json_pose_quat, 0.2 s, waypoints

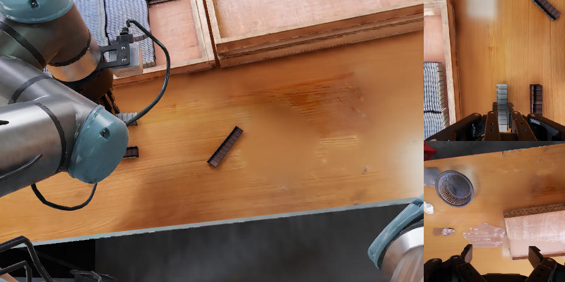R 374 -361 412, 48 1 -88, -2 100 0, 88. L 350 253 31, 0 0 -100, -99 -13 0, 17. Camera 7 5 713, 39 10 -91, 4 -100 -9
{"right": {"position": [0.374, -0.361, 0.412], "rotation": [0.247, -0.010, 0.969, 0.001], "gripper": 0.088}, "left": {"position": [0.350, 0.253, 0.031], "rotation": [0.000, 0.752, -0.659, -0.001], "gripper": 0.017}}

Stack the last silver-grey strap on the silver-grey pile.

{"left": {"position": [0.348, 0.253, 0.059], "rotation": [0.001, 0.755, -0.656, -0.003], "gripper": 0.026}}
